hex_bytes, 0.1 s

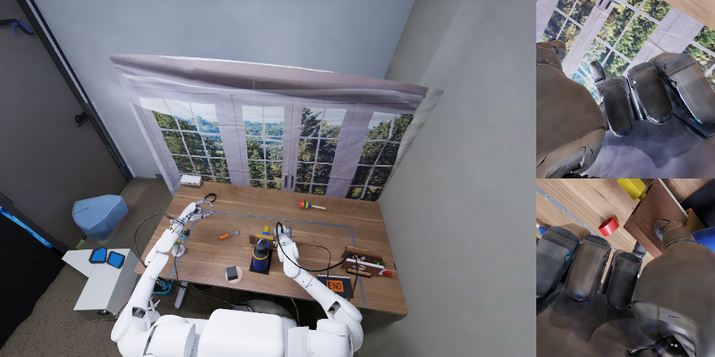R 98 1151 623, 10 100 2, -19 4 -98, 10, tips -40 -159 223, -38 -176 223, -17 -148 123, 4 -150 118, 19 -160 112. L -260 979 710, 91 34 25, -27 1 96, 31, tips -69 139 224, -69 180 224, -34 144 124, -13 145 122, 3 152 113. Camera 1280, 3 72 69, 100 -4 0

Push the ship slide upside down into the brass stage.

7EE7FD7FE800800800FFF800800800800800800800800800800800800800800800800800800800800800A3D800800800800800800800800800800800800800800800
